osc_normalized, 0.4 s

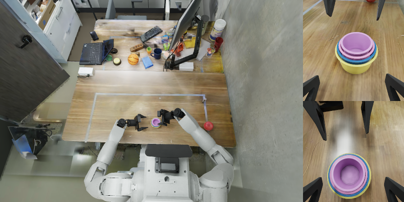R 467 22 114, -2 71 -71, 100 -1 -3, 82. L 449 130 70, 16 -91 -38, -98 -17 0, 89. Camera 74 52 1414, 39 2 -92, 3 -100 -1

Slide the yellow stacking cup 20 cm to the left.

[-0.059, 0.126, -0.122, 0.000, 0.002, 0.000, -0.81, 0.001, -0.219, -0.185, -0.006, -0.004, -0.014, -0.98]
